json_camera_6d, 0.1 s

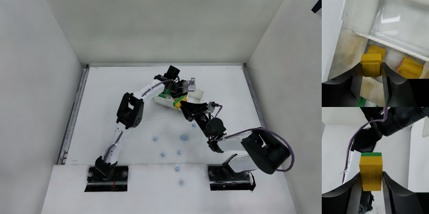R 109 -15 875, -50 -81 30, -9 39 92, 31. L 126 -82 1108, 68 21 70, 0 96 -29, 31. Camera 963, 0 -52 -86
{"right": {"position": [0.109, -0.015, 0.875], "rotation": [0.864, -0.428, 0.265, -0.086, 0.392, 0.916], "gripper": 0.031}, "left": {"position": [0.126, -0.082, 1.108], "rotation": [0.730, -0.195, -0.655, -0.004, 0.957, -0.290], "gripper": 0.031}}

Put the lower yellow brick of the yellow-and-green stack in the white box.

{"right": {"position": [0.109, -0.016, 0.872], "rotation": [0.859, -0.436, 0.269, -0.092, 0.385, 0.918], "gripper": 0.000}, "left": {"position": [0.127, -0.080, 1.101], "rotation": [0.724, -0.211, -0.656, -0.010, 0.949, -0.316], "gripper": 0.044}}
